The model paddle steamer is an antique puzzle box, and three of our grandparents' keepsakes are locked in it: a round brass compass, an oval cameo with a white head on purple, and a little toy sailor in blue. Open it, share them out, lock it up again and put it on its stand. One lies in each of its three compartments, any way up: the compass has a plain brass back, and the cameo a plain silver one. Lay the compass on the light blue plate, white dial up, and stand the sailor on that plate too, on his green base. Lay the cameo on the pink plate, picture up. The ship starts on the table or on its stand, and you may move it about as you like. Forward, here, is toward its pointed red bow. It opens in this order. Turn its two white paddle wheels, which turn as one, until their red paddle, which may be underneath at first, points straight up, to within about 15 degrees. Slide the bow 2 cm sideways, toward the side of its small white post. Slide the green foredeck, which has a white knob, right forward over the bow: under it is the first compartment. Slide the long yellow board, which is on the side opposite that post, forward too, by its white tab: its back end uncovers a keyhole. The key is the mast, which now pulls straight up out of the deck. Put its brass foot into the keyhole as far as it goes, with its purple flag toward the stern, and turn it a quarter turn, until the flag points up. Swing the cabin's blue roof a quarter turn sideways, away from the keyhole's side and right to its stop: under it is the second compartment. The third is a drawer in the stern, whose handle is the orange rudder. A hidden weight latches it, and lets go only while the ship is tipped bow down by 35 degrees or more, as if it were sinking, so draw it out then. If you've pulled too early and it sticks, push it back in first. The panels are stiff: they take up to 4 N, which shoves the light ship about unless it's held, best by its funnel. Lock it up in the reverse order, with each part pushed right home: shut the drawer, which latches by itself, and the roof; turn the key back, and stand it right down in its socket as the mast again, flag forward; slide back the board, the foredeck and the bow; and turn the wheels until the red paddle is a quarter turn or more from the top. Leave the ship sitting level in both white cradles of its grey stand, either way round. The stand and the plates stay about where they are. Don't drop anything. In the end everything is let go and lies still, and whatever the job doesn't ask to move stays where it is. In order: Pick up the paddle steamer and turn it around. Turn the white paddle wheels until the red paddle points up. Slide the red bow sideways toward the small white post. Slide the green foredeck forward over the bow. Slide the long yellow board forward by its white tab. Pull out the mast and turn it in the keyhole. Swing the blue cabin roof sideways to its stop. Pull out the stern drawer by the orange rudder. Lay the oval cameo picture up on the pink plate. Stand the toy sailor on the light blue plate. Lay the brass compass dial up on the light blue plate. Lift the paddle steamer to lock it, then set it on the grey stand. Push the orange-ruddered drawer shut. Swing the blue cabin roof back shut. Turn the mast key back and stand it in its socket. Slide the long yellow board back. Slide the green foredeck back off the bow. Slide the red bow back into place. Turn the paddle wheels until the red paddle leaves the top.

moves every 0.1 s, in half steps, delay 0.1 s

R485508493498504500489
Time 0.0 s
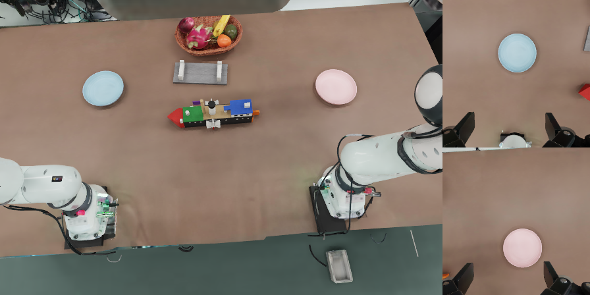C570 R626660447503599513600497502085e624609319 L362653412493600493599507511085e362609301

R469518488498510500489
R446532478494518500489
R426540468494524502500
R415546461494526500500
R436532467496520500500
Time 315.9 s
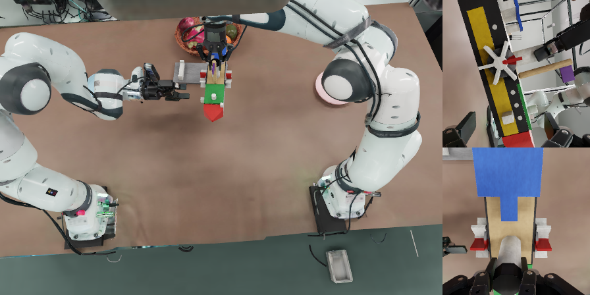C570 R494710406499593463600499497031e584632353 L468723394600500497500401483083e376623335

L494510552533506495500
L495506540531508494500
L496504530526508496500
L494500522522508496500
L495498514518508495500
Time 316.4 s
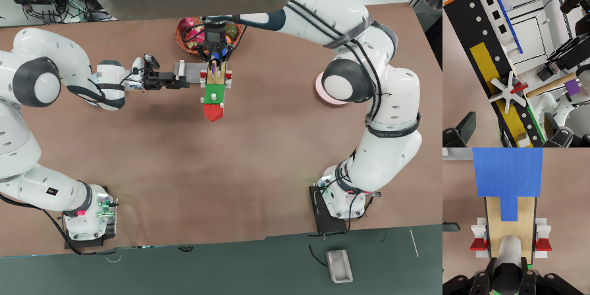C570 R494710406499593463600499496031e584632353 L468725405600500497499405469083e377627341

L493498508516508497500
L494498506516508497500
L494498506516508497500
L494498506516506497500
L492500503514506497500
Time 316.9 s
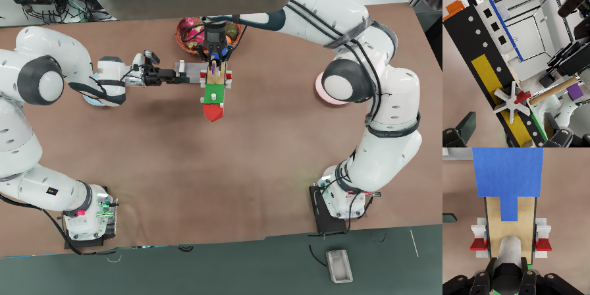C570 R494710406499593463600499496031e584632353 L468725409600500496499407464083e377629343

L492500497512506497500
L493500491510508497500
L495500488508508497500
L495498486508508497500
L495498486508506497500
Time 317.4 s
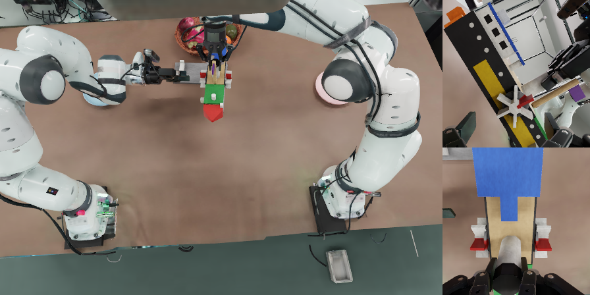C570 R494710406499593463600499496031e584632353 L468725411600500497499408462083e377630344

L493496485508506497500
L495496490506506496500
L497498492
L500498496
L504500498
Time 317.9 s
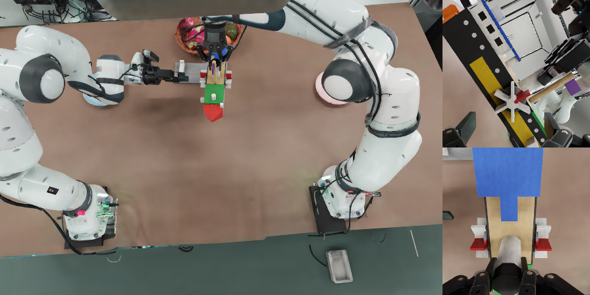C570 R494710406499593463600499496031e584632353 L466725409600499494496409459083e377630345

L504500498
hold
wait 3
L518500499
L536502497500498500500
L552502496
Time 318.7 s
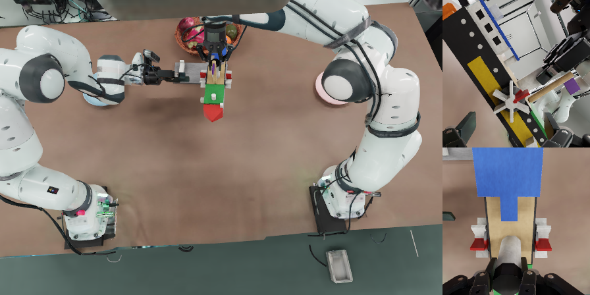C570 R494710406499593463600499496031e584632353 L468724408600498492495409458083e377631345

L558504499
L556504504500492502500
L550504508500492502500
L541504509500492502500
L535504511500492500500
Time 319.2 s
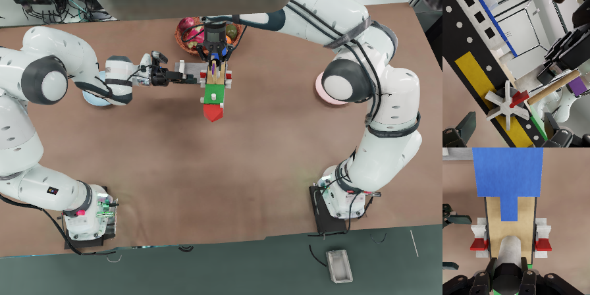C570 R494710406499593463600499496031e584632353 L476724406600498491495409458083e379631345

L529504512500490500500
L527506512500490500500
L527506510500492502500
L529504510500492502500
L525504512500492502500
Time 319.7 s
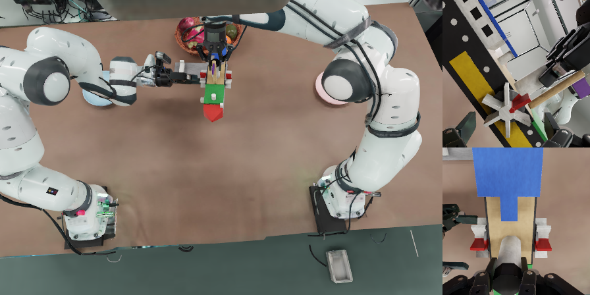C570 R494710406499593463600499496031e584632353 L480725406600498492495410458083e380632345

L519502512500492502500
L515504511498492502500
L511504511498492500500
L511504511498492500500
L511504511498492500500
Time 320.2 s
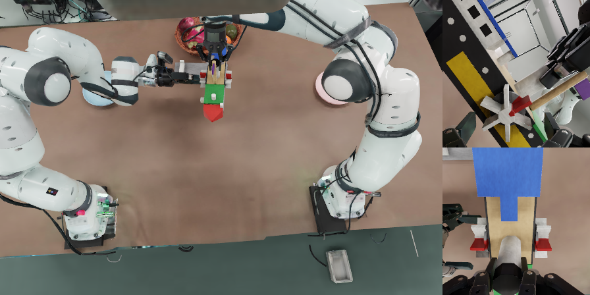C570 R494710406499593463600499496031e584632353 L481724406600498492495410458083e381632345

L509504509500494502500
L506502504
hold
hold
L496498502
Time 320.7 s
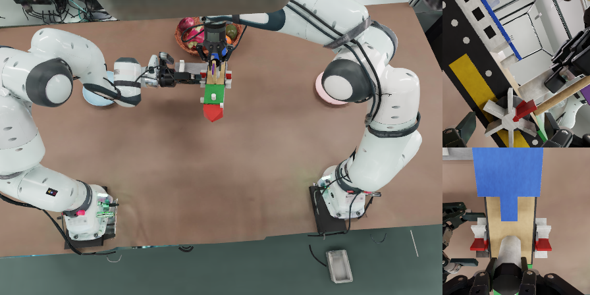C570 R494710406499593463600499496031e584632353 L483725407600498495496409458083e382632345

L496498502
L496498500
hold
L500496498
L500496496
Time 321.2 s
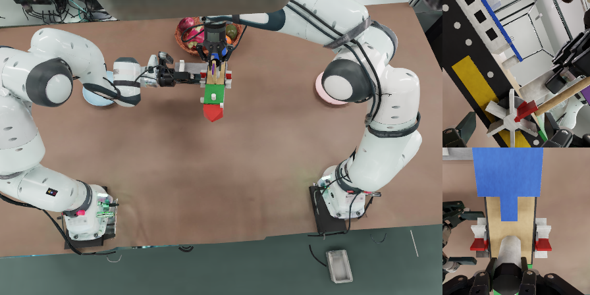C570 R494710406499593463600499496031e584632353 L482725408600499495497410458083e382632345

L500496496
L498496498
L498496498
L498496500
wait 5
L498502496498500500474
L498502496498500500474
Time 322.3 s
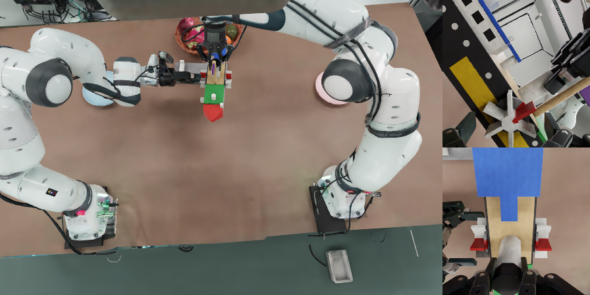C570 R494710406499593463600499496031e584632353 L482725408600499495497410457083e382632345

L498502496498500500474
L498500498498500500489
hold
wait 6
L500498500478500500500
L500498500456502501500
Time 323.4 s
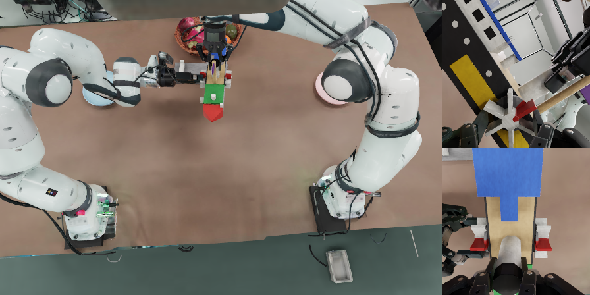C570 R493710406499593463600499496031e584633353 L482725407600499495497409460057e382632345

L500498500426502502500
L500498500403502504500
L500500498389502505500
L502500498383502505500
L502500498381504507500
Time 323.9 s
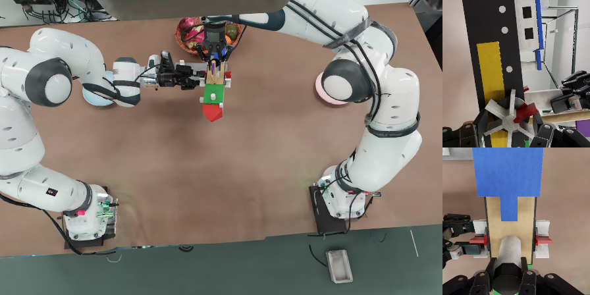C570 R493710406499593463600500496031e584633353 L482725408600498496499402518057e381632345

L502502498379504507500
L502502496379504507500
L502502496379506507500
L502502496379506507500
L502502494381506509500
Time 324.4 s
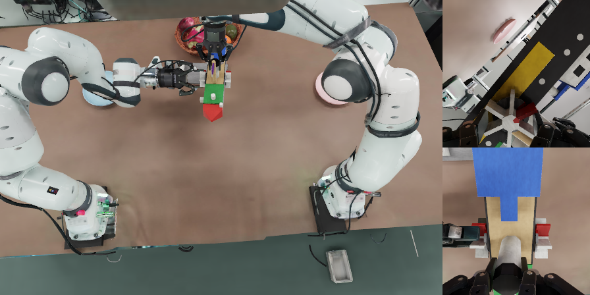C570 R493710406499593463600500496031e584633353 L482725408600497497501445583057e380632345

L502502494381506509500
L502502494381506509500
L500500494379506507500
L500500494379506507500
L500500494395506506500
